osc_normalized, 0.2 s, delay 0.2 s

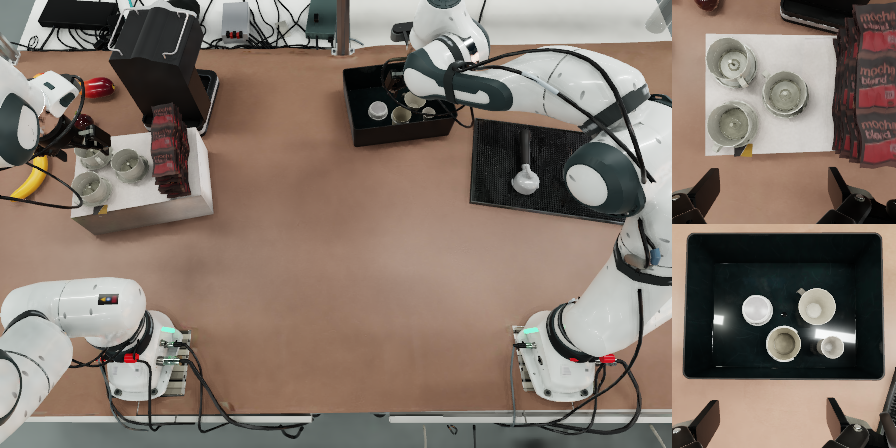R 608 -173 237, 17 3 -99, 17 -99 0, 89. L 348 588 345, 17 3 -98, 16 -99 0, 89. Camera -191 18 1187, 40 1 -92, 0 -100 -1

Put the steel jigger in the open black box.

[0.002, 0.001, -0.001, 0.000, 0.000, 0.000, -0.99, 0.000, 0.000, 0.000, 0.000, 0.000, 0.000, -1.00]
